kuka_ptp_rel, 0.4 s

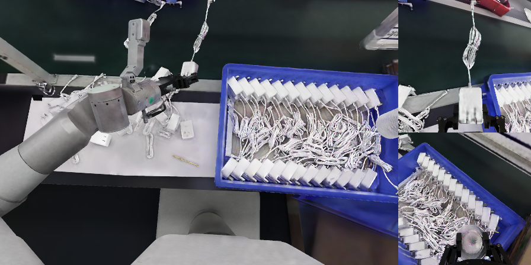R joints -43 60 58 -105 28 36 74, 338 -432 254, 52 47 -71, 68 -74 0, 33. L joints -33 55 48 -116 -111 26 37, 457 87 144, 58 -51 -63, -20 -85 49, 36. Camera 159 37 767, 23 2 -97, 4 -100 -1

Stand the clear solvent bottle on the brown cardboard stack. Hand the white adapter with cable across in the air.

R: PTP_REL {A1 -8.16, A2 2.27, A3 7.16, A4 15.11, A5 2.21, A6 -7.11, A7 0.47}
R: GRIP(0.0)
L: PTP_REL {A1 -0.79, A2 -5.18, A3 2.61, A4 1.59, A5 6.07, A6 2.24, A7 -9.21}
L: GRIP(0.0)
